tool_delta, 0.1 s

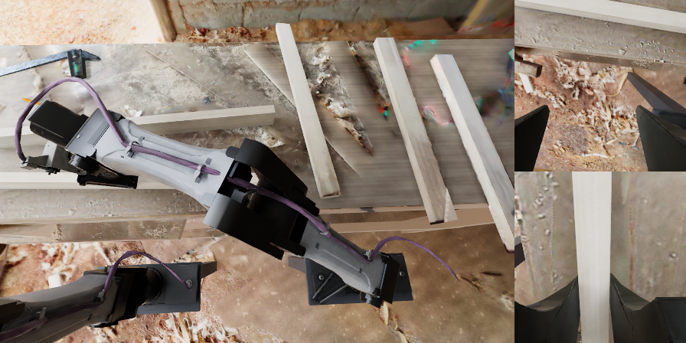R -290 522 160, -49 87 0, -1 -1 100, 24. L -486 341 30, -9 82 57, 99 0 15, 87. Camera 566, 2 94 33, 100 -2 0

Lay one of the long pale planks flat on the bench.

R518502479498505499476 L500500500
